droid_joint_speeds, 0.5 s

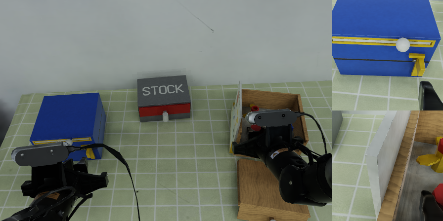R joints 31 113 -41 34 -42 -14, 422 -152 56, 87 6 -49, 7 -100 0, 22. L joints -30 82 -17 -49 -38 21, 316 232 107, 85 4 -52, 7 -100 4, 21. Camera 24 42 581, 67 2 -74, -1 -100 -4

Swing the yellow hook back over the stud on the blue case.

[0.00, 0.00, 0.00, 0.00, 0.00, 0.00, 0.89, 0.00, -0.01, 0.00, -0.01, 0.00, 0.01, 0.78]
